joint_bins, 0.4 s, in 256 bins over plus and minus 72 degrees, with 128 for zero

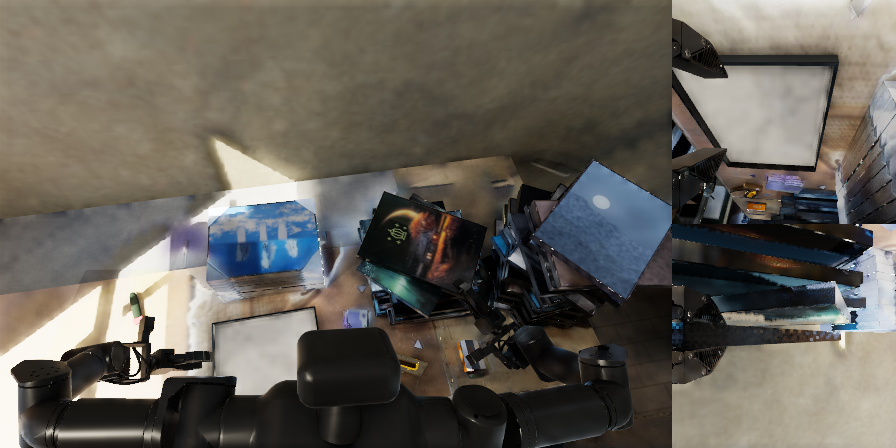R joints 124 -101 -64 -85 28 -9 -67, 393 -365 235, 82 57 1, 0 0 100, 21. L joints -5 90 -59 -86 101 30 -46, 187 399 108, 14 -73 -67, 13 -65 75, 75. Camera -12 12 1349, 48 0 -88, 1 -100 1

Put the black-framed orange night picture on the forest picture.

130 123 129 133 126 128 124 102 128 128 128 128 128 128 128 189
